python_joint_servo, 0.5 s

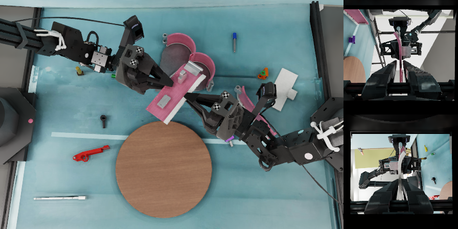R joints 18 8 43 63 -63 56, 34 -26 192, 58 81 -10, -7 -8 -99, 6. L joints 29 14 44 52 -74 -116, 68 22 185, -35 -93 8, 4 7 100, 13. Camera -184 37 815, 27 -3 -96, 2 -100 4
right.servo_j([0.316, 0.143, 0.747, 1.107, -1.092, 0.973])
right.gripper.move(0.006)
left.servo_j([0.511, 0.236, 0.760, 0.909, -1.299, -2.021])
left.gripper.move(0.013)

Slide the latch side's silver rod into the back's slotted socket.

right.gripper.move(0.000)
left.servo_j([0.507, 0.236, 0.760, 0.909, -1.298, -2.023])
left.gripper.move(0.004)
